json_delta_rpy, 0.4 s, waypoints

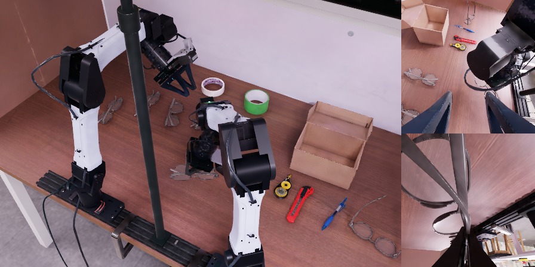R 185 21 109, -25 33 -91, -84 -54 4, 5. L 312 95 296, -4 -80 -60, -98 -10 19, 40. Camera -430 -374 1021, 60 35 -72, 50 -87 0

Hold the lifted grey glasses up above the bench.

{"right": {"position": {"x": 33.2, "y": -13.5, "z": 33.3}, "rotation": {"roll": 5.8, "pitch": -18.8, "yaw": 10.7}, "grip": 0.00}, "left": {"position": {"x": -23.6, "y": -8.8, "z": -16.3}, "rotation": {"roll": 8.0, "pitch": 14.9, "yaw": 11.9}, "grip": 0.32}}
